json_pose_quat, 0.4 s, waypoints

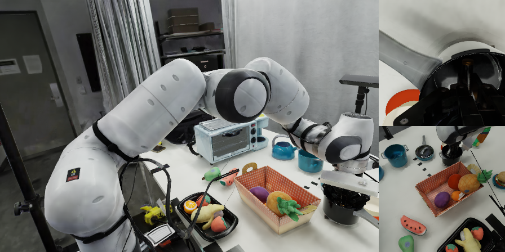R 718 -123 37, 0 1 -100, -33 94 1, 13. Camera 34 -410 614, 41 85 -33, 87 -47 -13
{"arm": {"position": [0.718, -0.123, 0.037], "rotation": [0.002, -0.166, 0.986, 0.006], "gripper": 0.013}}

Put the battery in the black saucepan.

{"arm": {"position": [0.718, -0.122, 0.040], "rotation": [-0.002, -0.166, 0.986, 0.003], "gripper": 0.024}}
